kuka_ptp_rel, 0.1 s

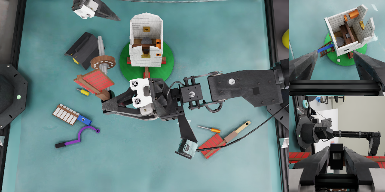R joints 7 2 22 -13 -13 -73, -84 65 304, -17 97 -16, 2 17 99, 22. L joints 41 1 13 -48 60 82, 183 59 228, -25 -66 -71, -93 37 -1, 60. Camera -165 -11 786, 22 2 -98, 1 -100 -2

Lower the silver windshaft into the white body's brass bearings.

R: PTP_REL {A1 -1.10, A2 -0.76, A3 3.14, A4 2.23, A5 -4.51, A6 -0.98}
R: GRIP(0.0)
L: PTP_REL {A1 -0.04, A2 -0.03, A3 0.07, A4 0.00, A5 -0.06, A6 -0.03}
L: GRIP(61.2)
